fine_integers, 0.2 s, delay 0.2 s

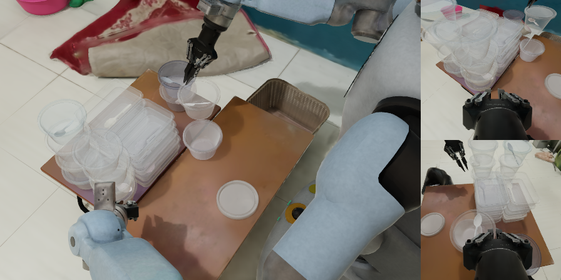R 557 -75 213, 15 56 -81, 98 -17 7, 8. L 484 289 137, 36 -53 -77, -82 -57 0, 19. Camera 16 616 1143, 32 -49 -81, -83 -56 0
55678,-7527,21286,-20559,-17599,-7170,751,48431,28851,13744,23789,-12513,8617,1882

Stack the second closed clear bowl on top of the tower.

61273,-10602,23885,-20614,-17592,-7200,280,48422,28854,13736,23790,-12515,8616,1839
